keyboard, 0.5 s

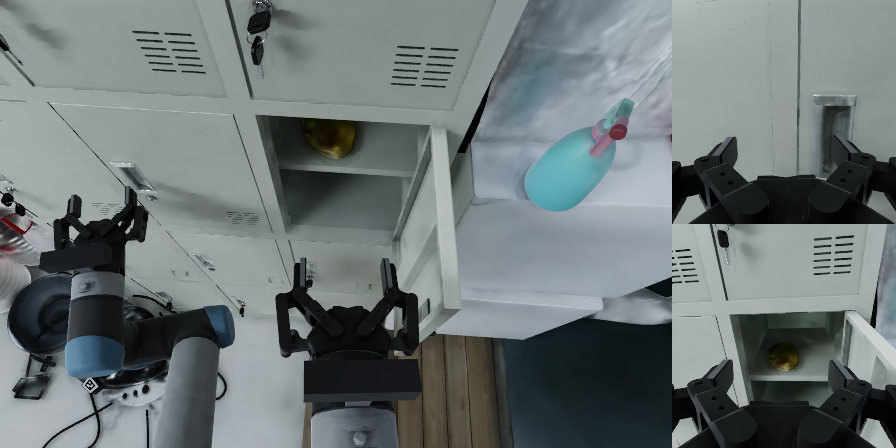R 9 443 149, -4 21 98, 100 8 2, 85. L -412 648 349, -19 0 98, 98 0 19, 85. Camera 1120, 0 91 41, 100 0 0

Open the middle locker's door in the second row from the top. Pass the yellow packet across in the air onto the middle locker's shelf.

R> d5 f75 w107 k4 e3 l2 L> a1
